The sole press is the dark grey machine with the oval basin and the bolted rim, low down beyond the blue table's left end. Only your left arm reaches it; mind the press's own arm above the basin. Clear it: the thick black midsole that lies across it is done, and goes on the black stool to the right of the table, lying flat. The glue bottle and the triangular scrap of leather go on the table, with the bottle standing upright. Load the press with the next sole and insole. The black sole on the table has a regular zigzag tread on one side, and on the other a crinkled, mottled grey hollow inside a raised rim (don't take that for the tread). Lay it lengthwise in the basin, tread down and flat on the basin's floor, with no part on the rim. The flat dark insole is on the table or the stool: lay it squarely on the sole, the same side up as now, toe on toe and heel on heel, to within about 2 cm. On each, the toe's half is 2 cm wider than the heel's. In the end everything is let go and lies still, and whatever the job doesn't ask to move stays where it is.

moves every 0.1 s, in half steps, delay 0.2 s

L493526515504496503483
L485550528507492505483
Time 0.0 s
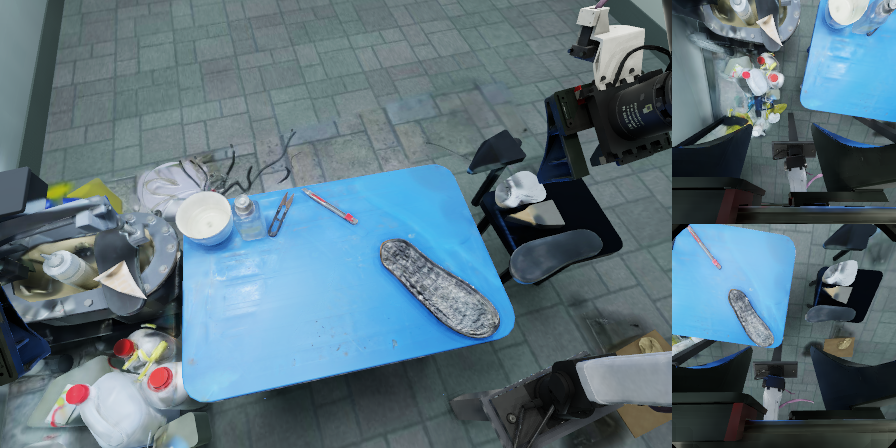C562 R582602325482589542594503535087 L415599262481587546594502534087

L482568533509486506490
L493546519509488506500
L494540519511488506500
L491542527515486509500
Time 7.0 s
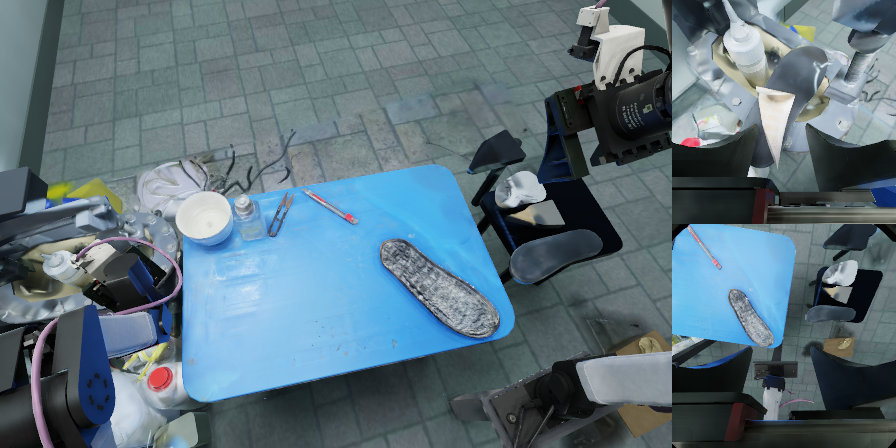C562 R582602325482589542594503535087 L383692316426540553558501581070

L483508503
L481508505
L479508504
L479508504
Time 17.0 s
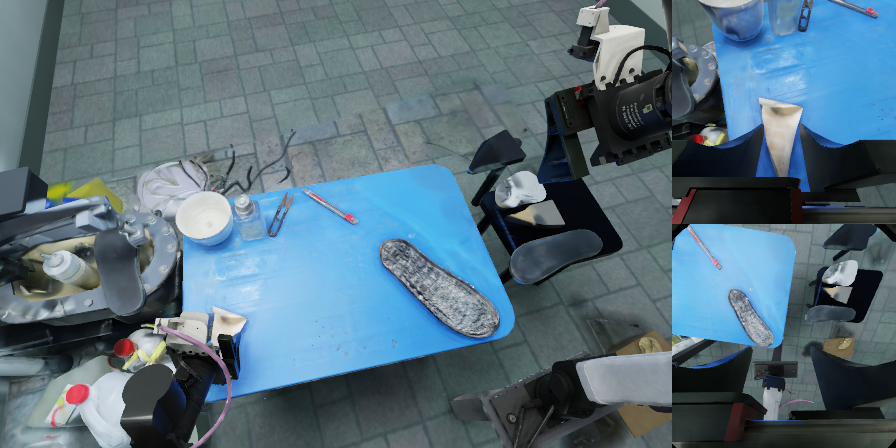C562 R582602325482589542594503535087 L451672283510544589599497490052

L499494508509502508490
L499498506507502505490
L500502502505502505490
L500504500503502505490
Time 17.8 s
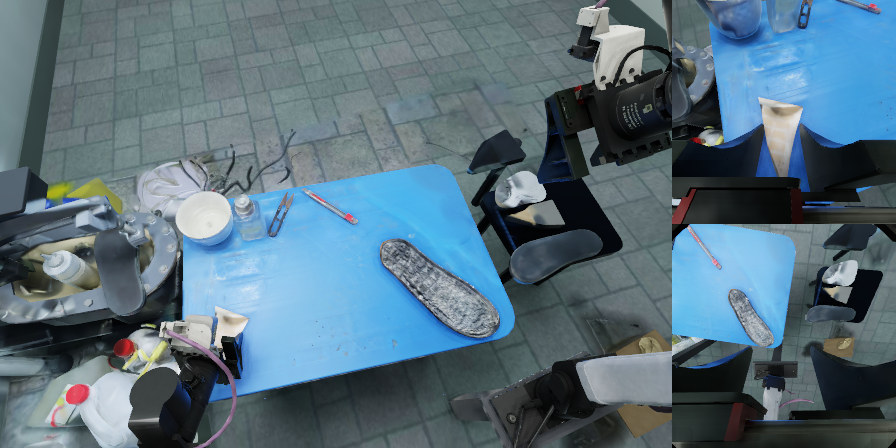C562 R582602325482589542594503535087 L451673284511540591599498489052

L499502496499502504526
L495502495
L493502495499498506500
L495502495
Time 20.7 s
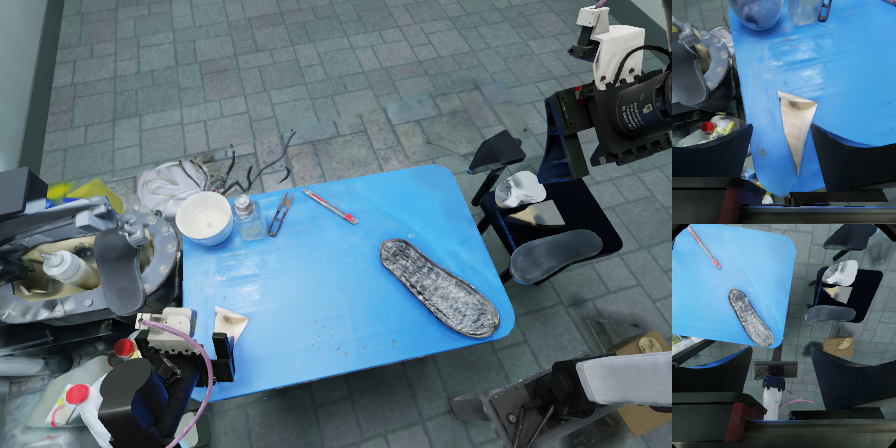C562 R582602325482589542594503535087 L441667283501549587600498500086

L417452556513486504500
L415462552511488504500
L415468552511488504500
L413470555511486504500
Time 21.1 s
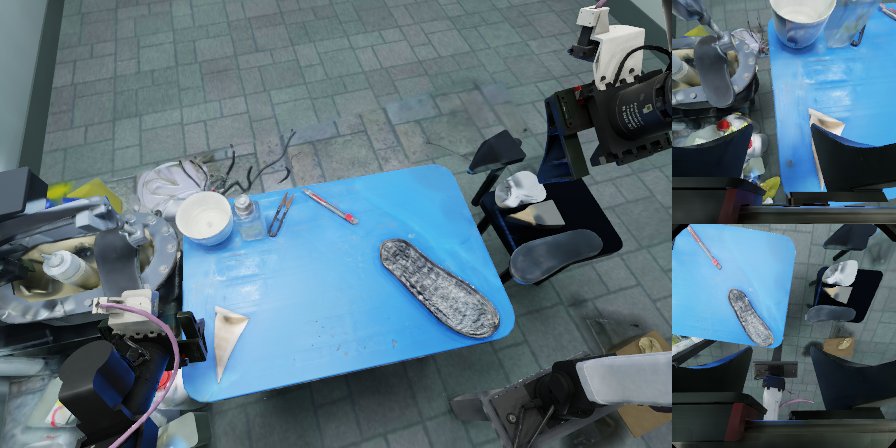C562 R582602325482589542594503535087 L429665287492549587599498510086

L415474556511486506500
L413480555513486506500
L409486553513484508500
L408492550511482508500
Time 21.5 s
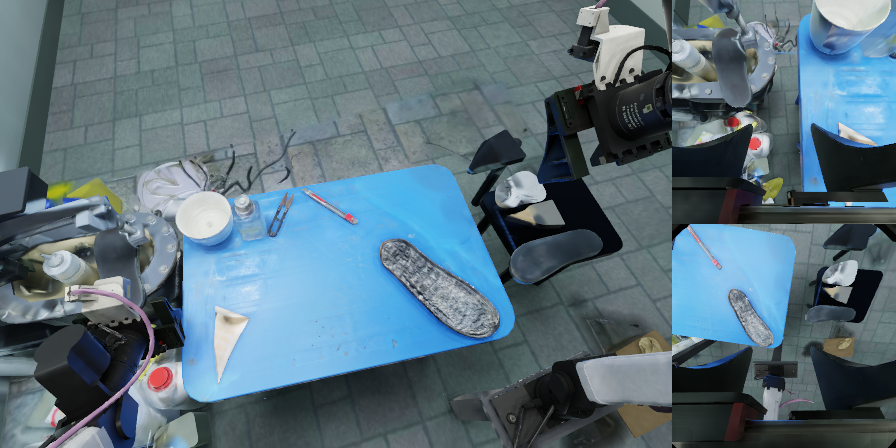C562 R582602325482589542594503535087 L417667291484551584598497520086

L410500549509480508500
L410504551509480508500
L412510549509478508500
L414518547509478506500
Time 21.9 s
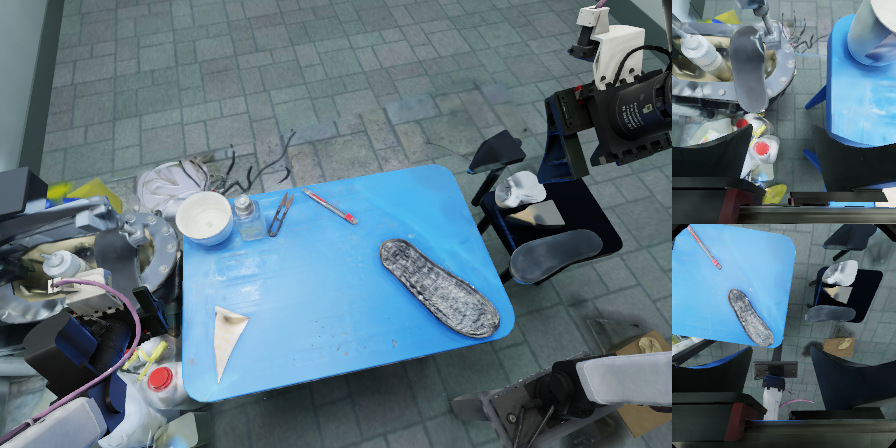C562 R582602325482589542594503535087 L403674296475553581595499530086

L418522546509476506500
L423522541509476506500
L441506536511482506500
L447500533511484506500
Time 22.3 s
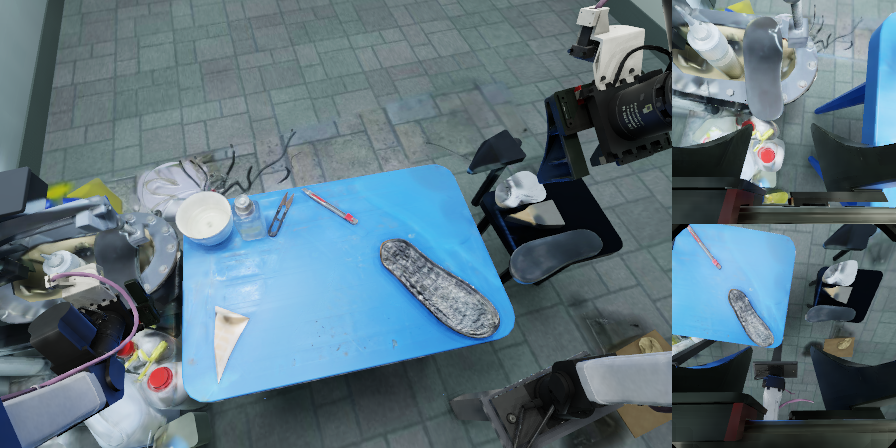C562 R582602325482589542594503535087 L395683299468554578592500538086

L451496536511484506500
L453498536511486506500
L456496531511486506500
L460490529511488506500
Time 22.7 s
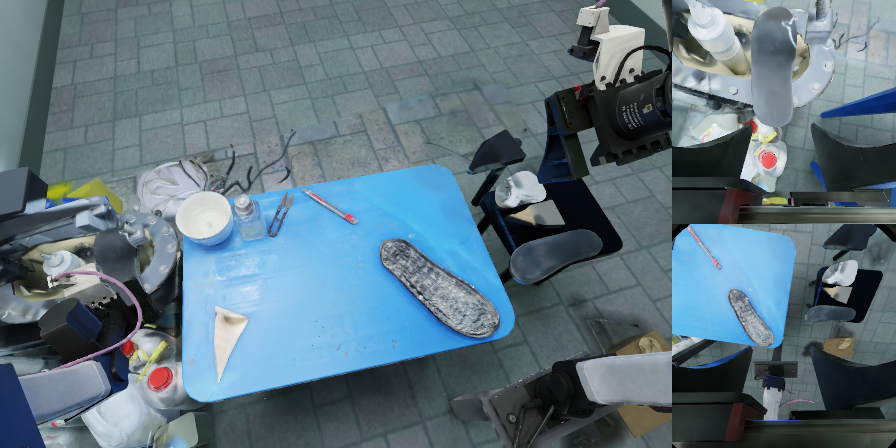C562 R582602325482589542594503535087 L390690301462555574589500545086

L462486530513490506500
L464482532513492506500
L466484530511492506500
L466484530511492506500
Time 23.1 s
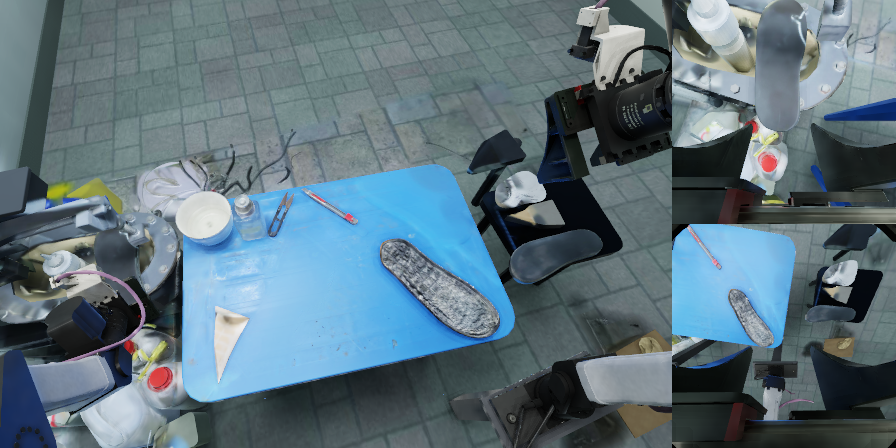C562 R582602325482589542594503535087 L388693301459556572587501549086

L466484530511492506500
L470480529513494506500
L473474528513496506500
L475472526513496506500
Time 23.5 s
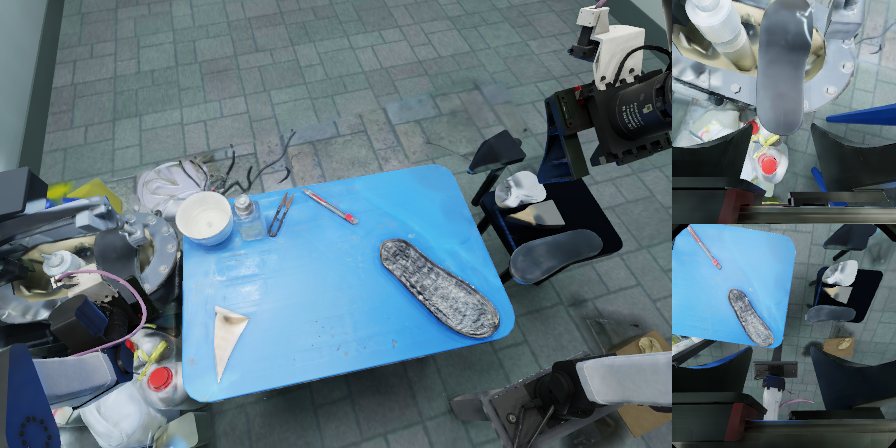C562 R582602325482589542594503535087 L387695302457556571586501551086

L475472526513498506500
L475472526511498506500
L477472526511498506500
L477472526511498506500
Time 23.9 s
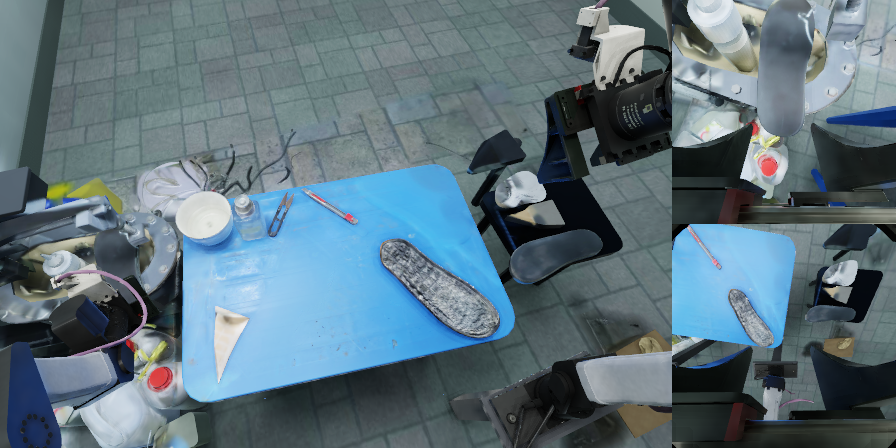C562 R582602325482589542594503535087 L386695302457555571586501551086

L477472526511498506500
L477472526511498506500
L477472526511498506500
L480478519509498504500
L488488510506498503500
L493496503
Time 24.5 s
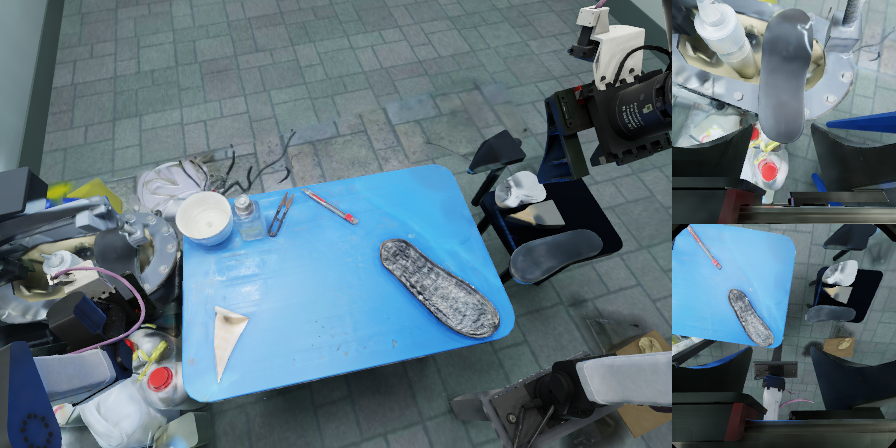C562 R582602325482589542594503535087 L385693305456552573586501551086

L497498504
L497498504
L497498504
L497496504
L497496504
L497496504
L497496504
L497496504
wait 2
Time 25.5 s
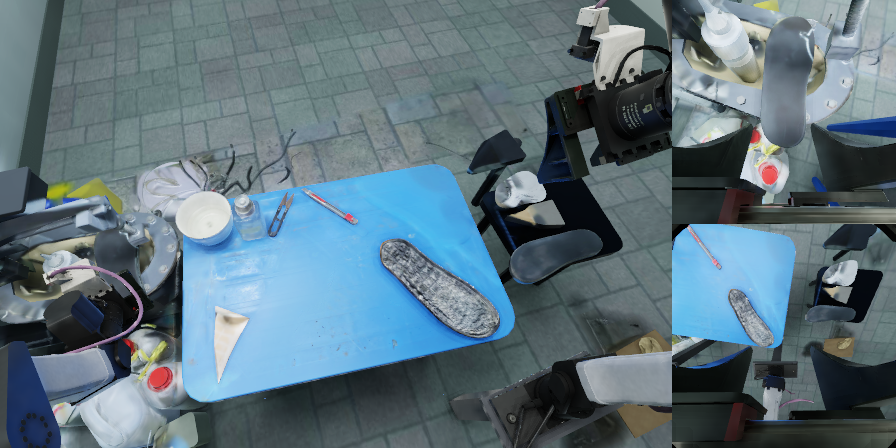C562 R582602325482589542594503535087 L383692305455551573585501552086

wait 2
L491512519502500498500
L484522534
L486522530
L489520525
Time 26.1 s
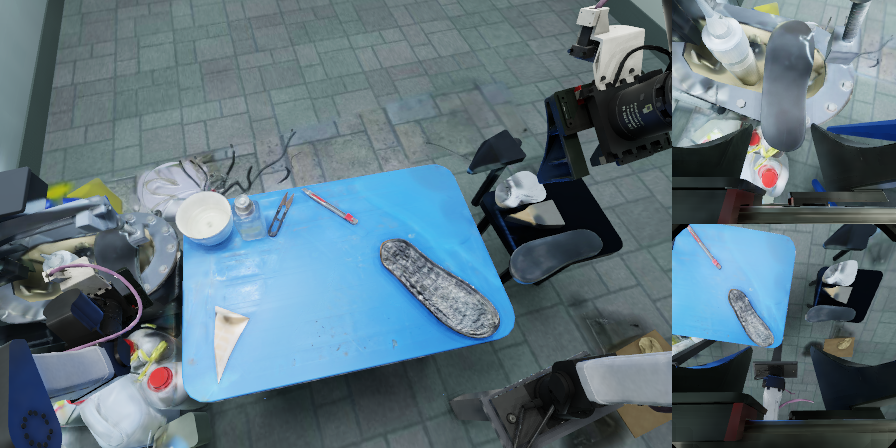C562 R582602325482589542594503535087 L381693308454550574585501552086

L491516525500502498500
L494514519
L498516514
L498516514
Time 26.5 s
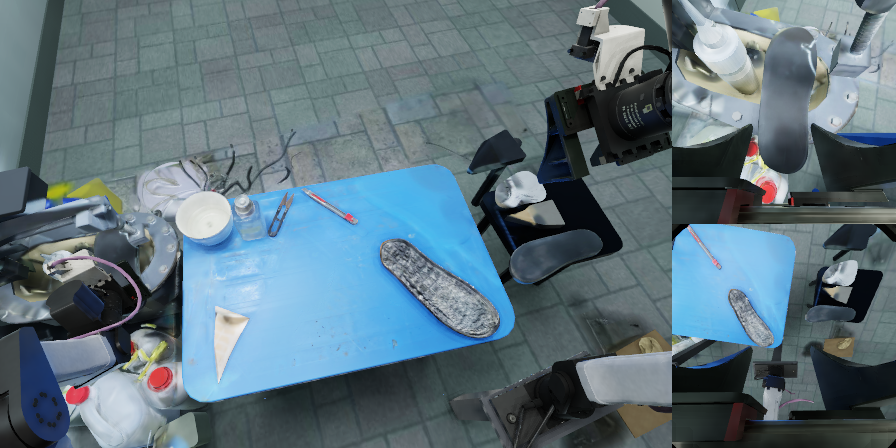C562 R582602325482589542594503535087 L379695313454549574585500553086

L498516514
L501514508
L503512507
L501514508
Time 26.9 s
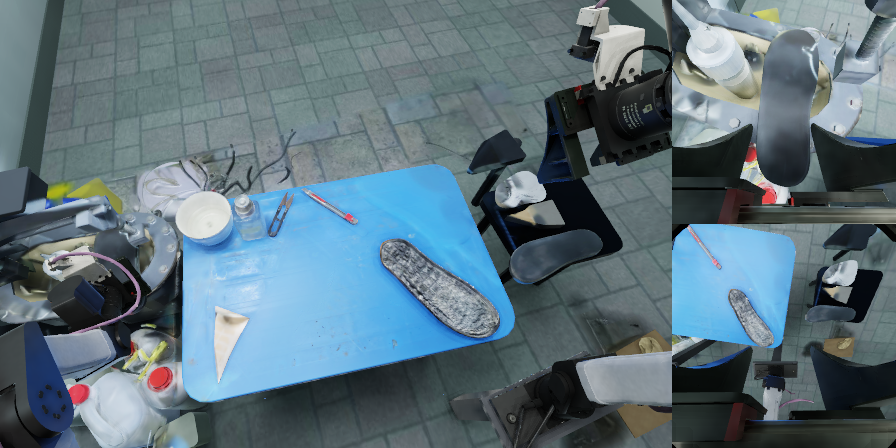C562 R582602325482589542594503535087 L377697315454549574585500553086

L498514512
L500514510
L501512506
L504508503
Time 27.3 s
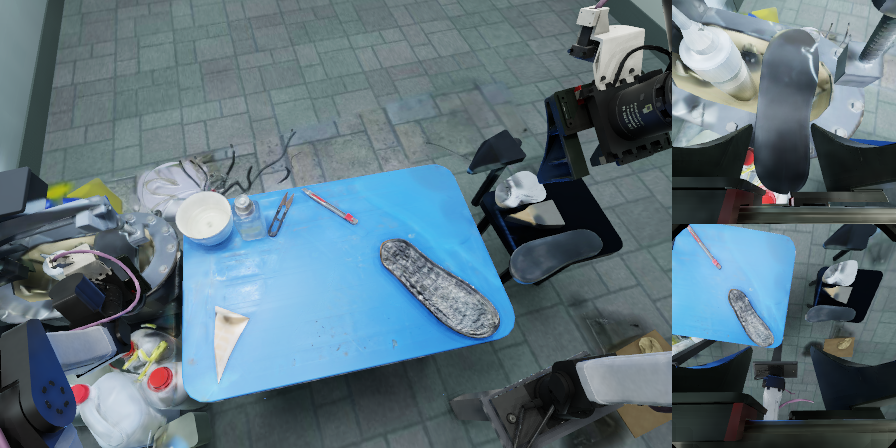C562 R582602325482589542594503535087 L377698317455549575585499552086

L504506501
L504506499
L504506499498502498460
L504506499498502498460
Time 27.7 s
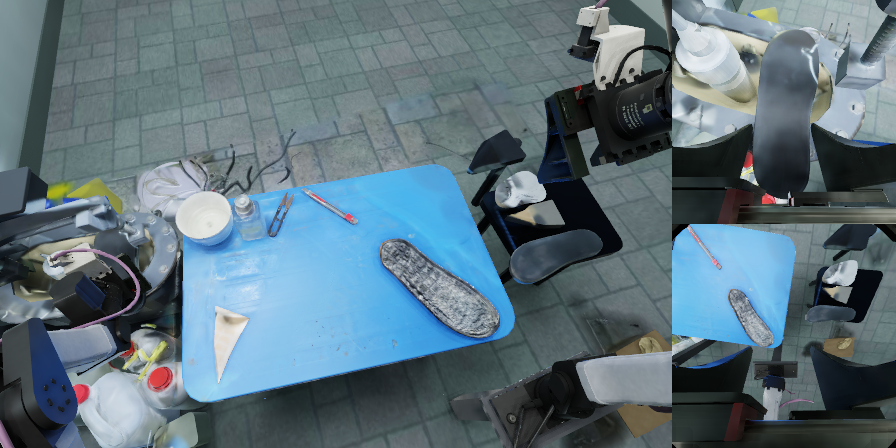C562 R582602325482589542594503535087 L376698317455549575585499552086

L505508497496502499460
L505508497496500499460
L505506497496502499460
L505506497
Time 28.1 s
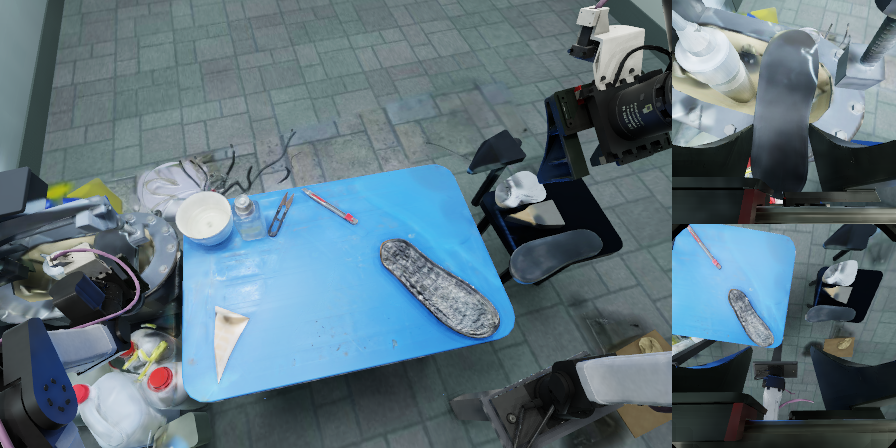C562 R582602325482589542594503535087 L376698318455549575585499552077

L505508497
L505506497
L505506497
L504506499
L505506497
L505506497
L505506497
L505506497
L505506497
L504506499
L504506499
L504504499
L504504499
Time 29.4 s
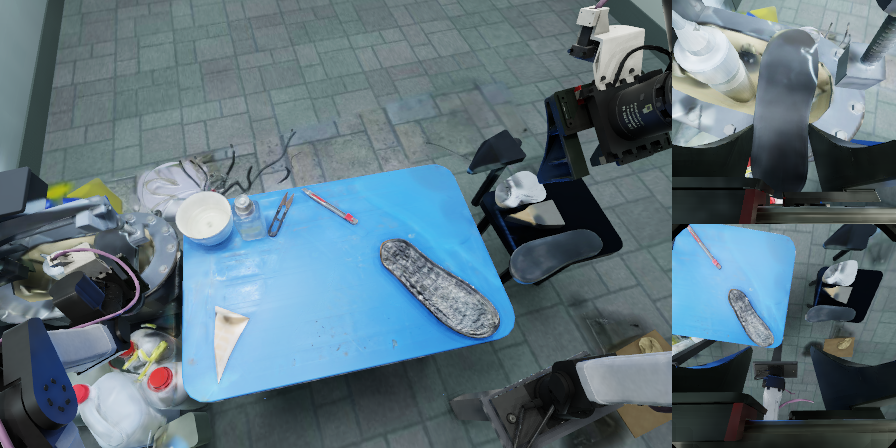C562 R582602325482589542594503535087 L376699318455549575585499552076

L504504499
L504504499
L504504499
L504504499
L504504499
L502504498
L502504498
L503504496
L503504496
L503504496
L503504496
L502504498
L506478491
L507454483
L520430459
L529410438
L526402434508500503490
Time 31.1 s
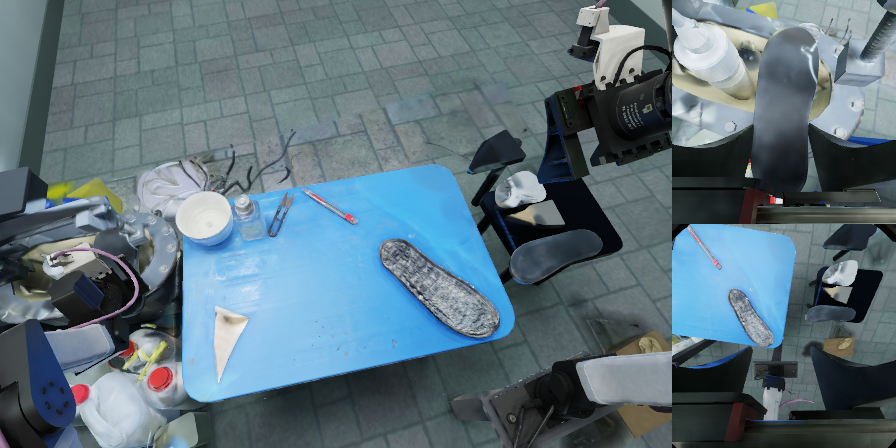C562 R582602325482589542594503535087 L379698314457553572586499552076

L517398440513500506490
L510398447517502509490
L504412468517502509490
L514416470515504507490
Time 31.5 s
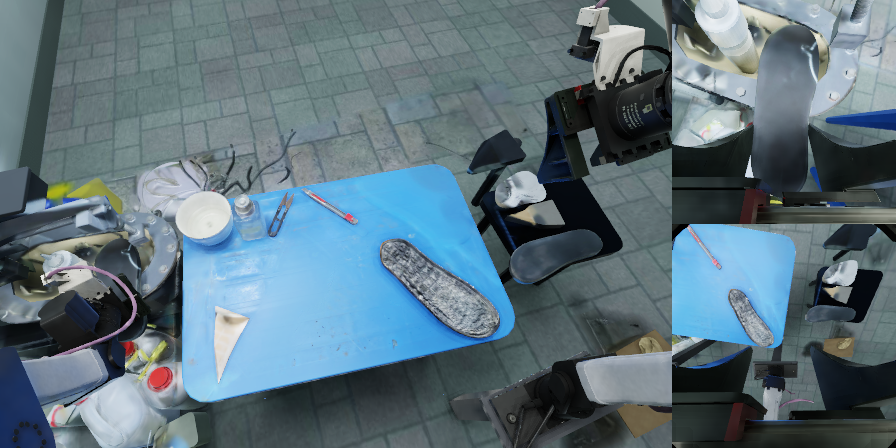C562 R582602325482589542594503535087 L385692301457557570585500552076

L524416466515504507490
L534410455515504507490
L521418475515504509490
L525422476515504507490
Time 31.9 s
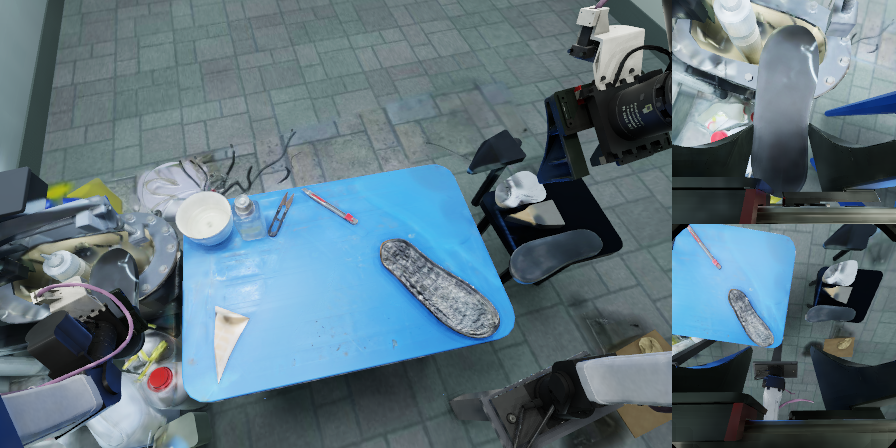C562 R582602325482589542594503535087 L389686292458557571586500552076

L536426470513504506490
L550426458511504504490
L535430478513502506490
L541432487515502507490
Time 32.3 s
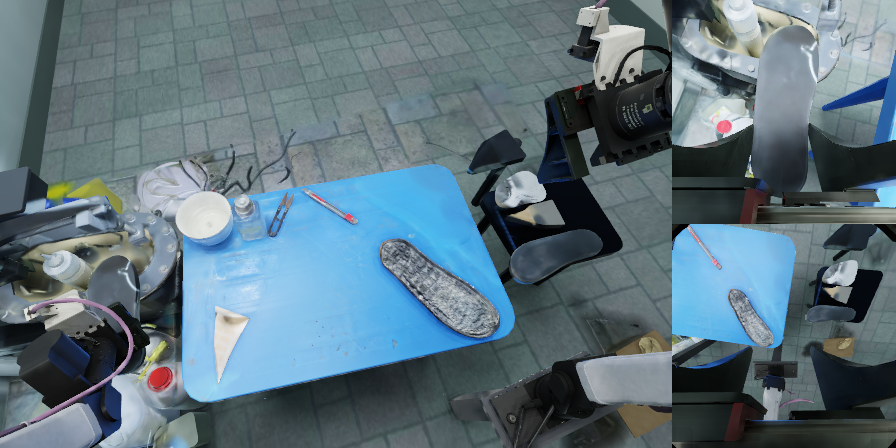C562 R582602325482589542594503535087 L396679283458556571586500551076

L554436483513502506490
L568436474511502504490
L543438485513498504490
L542438491515496505490
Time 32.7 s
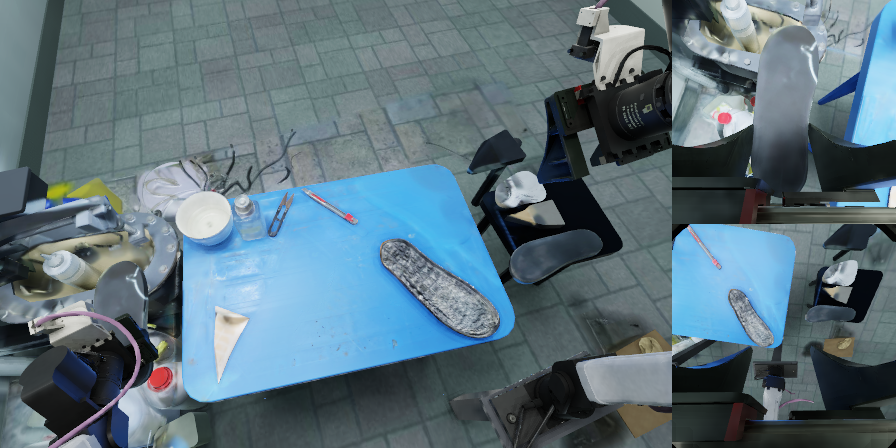C562 R582602325482589542594503535087 L404674278460556573588501548076

L553444489514496502490
L570444482512498502490
L546446492516494503490
L543446496516492503490
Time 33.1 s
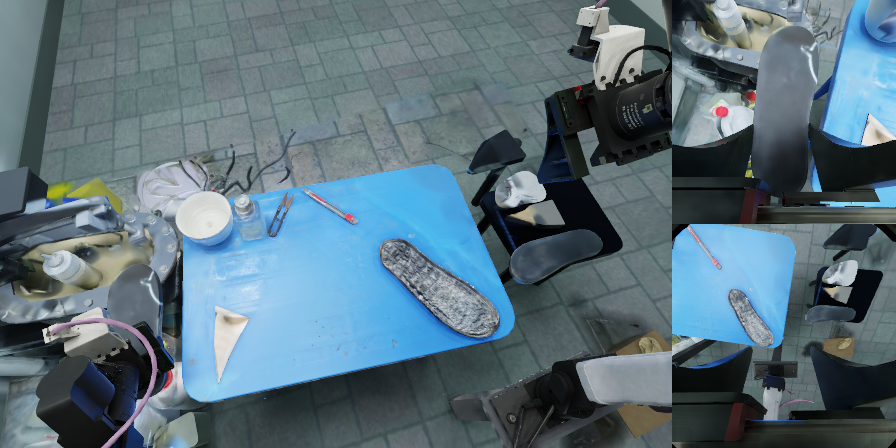C562 R582602325482589542594503535087 L414669275462556574589501545076

L554452494514492501490
L569450492512494500490
L545452498516490501490
L542452504516488501490
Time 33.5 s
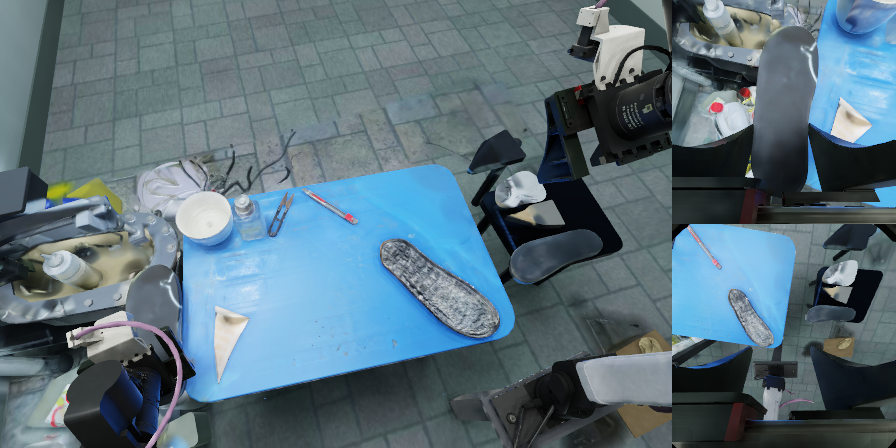C562 R582602325482589542594503535087 L428664272464556575591503541076

L550454505516488501490
L566448508516490499490
L544440516522486500490
L542432526525484498490
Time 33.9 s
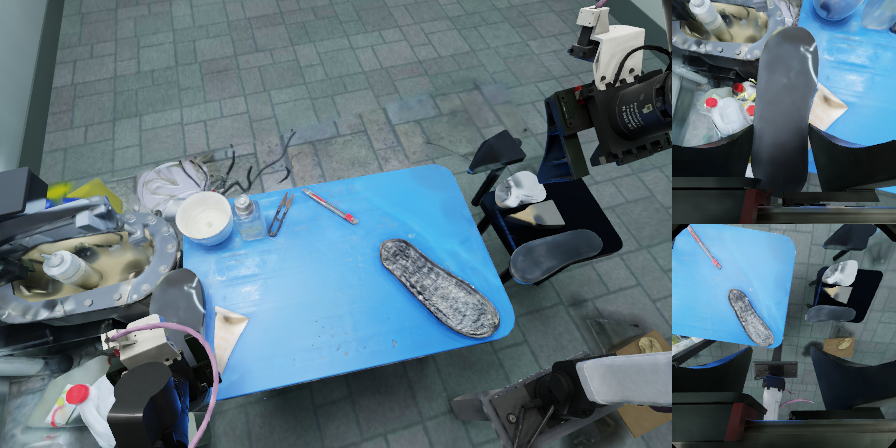C562 R582602325482589542594503535087 L437663270465558574592505539076

L552430530525484498490
L568432531525486496490
L548442527523484494490
L546448529521484494490
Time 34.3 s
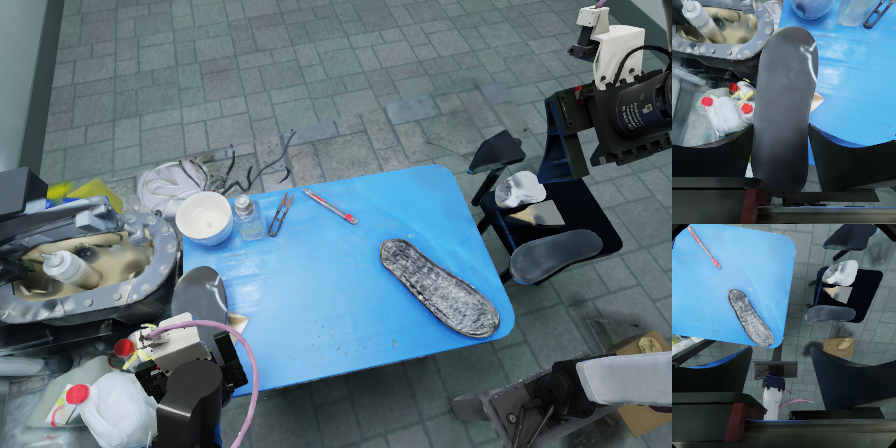C562 R582602325482589542594503535087 L448660271465556575592507538076

L555450532521484496490
L574450538519488493490
L553452532522488492490
L552454536522486492490
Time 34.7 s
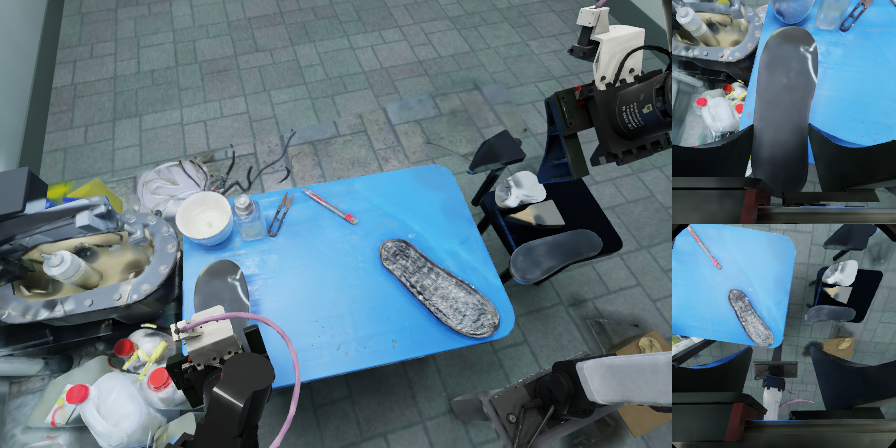C562 R582602325482589542594503535087 L459657273465556575592508537076

L560458539519486493490
L577460546519490493490
L556460539520490491490
L553466542520490491490
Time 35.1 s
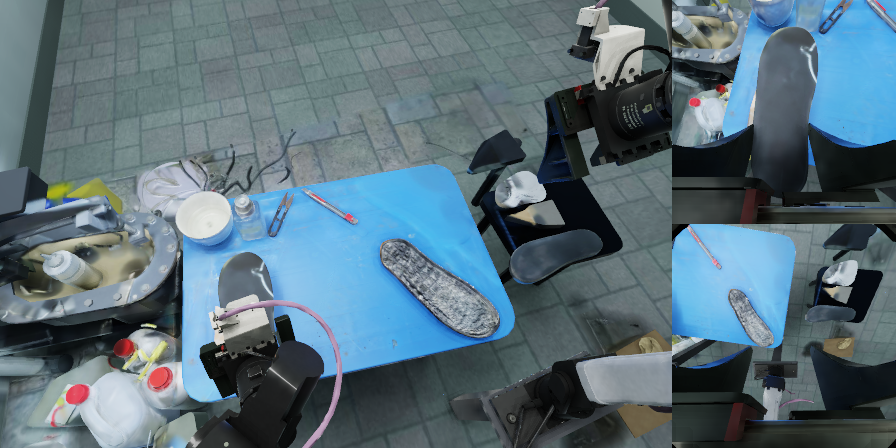C562 R582602325482589542594503535087 L471656277465555576593508537076

L556474549519490493490
L571480556518492493490
L553476544518492493490
L550478550518492491490
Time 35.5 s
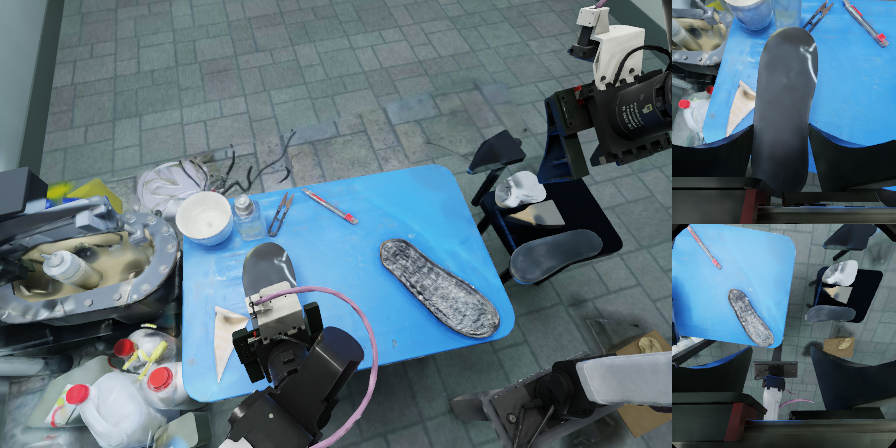C562 R582602325482589542594503535087 L479657282465554576593508537076

L553482556520492491490
L564492564518494493490
L548486549515494495490
L532496536516494493490
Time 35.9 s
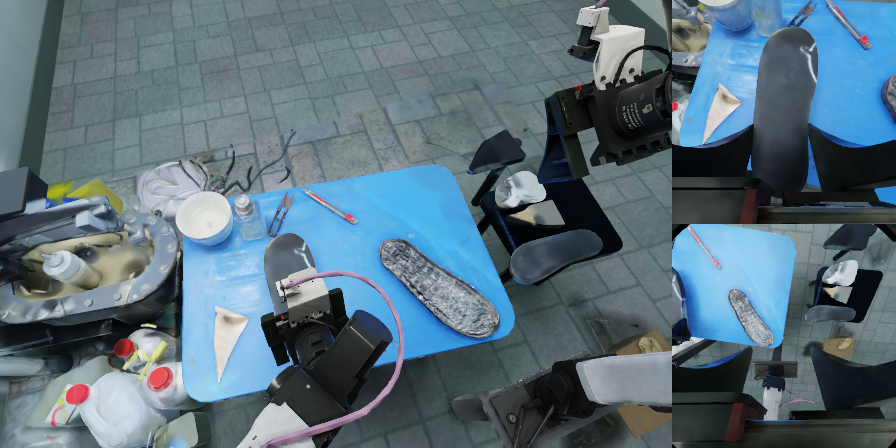C562 R582602325482589542594503535087 L488660288466554577593506537076

L521504528518494493490
L518512526515494495490
L509510516513494496490
L504506511513494498490
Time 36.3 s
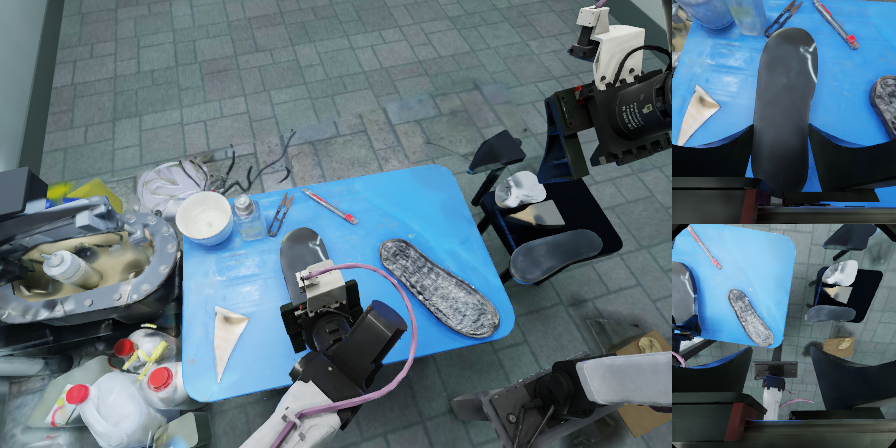C562 R582602325482589542594503535087 L493665293467553578593504536076

L501502508513494498490
L496508501510492500490
L492508499508492501490
L494504499508494499490
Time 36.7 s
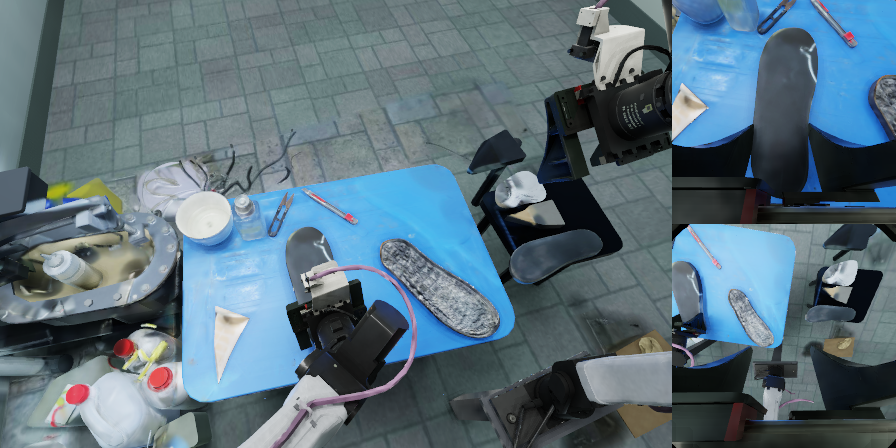C562 R582602325482589542594503535087 L495668295468552579593503536076

L492506499508494499490
L492512499506494499490
L491514496506494499490
L491512496504494501490
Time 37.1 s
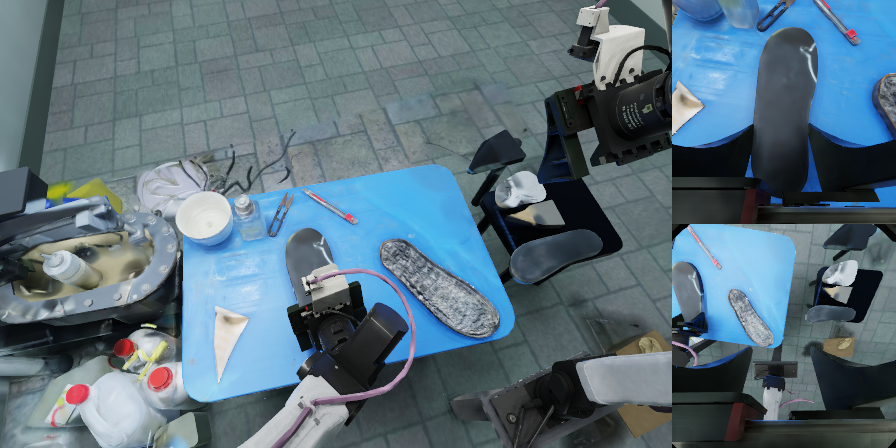C562 R582602325482589542594503535087 L495670295467551579593502537076

L491508494504496501490
L491504494504496501490
L491504494504496503490
L491504494504496503514
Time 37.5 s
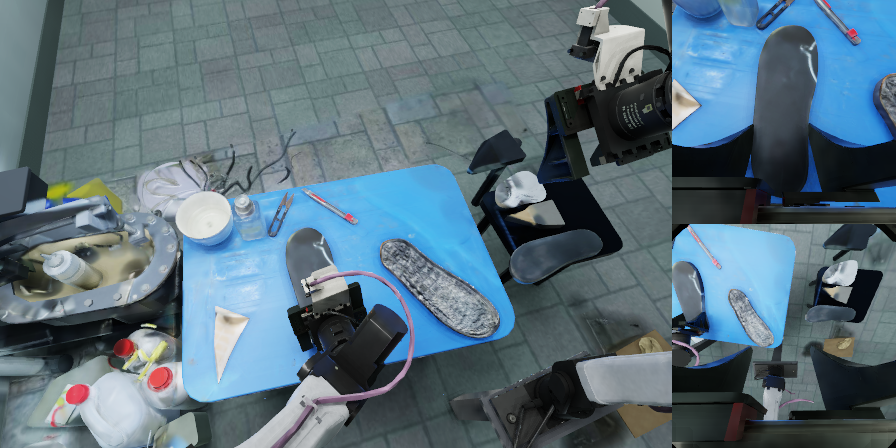C562 R582602325482589542594503535087 L495671295468551580593501537076

L491504494504496503512
L491502494504494501511
L492500497504496501500
L492498497
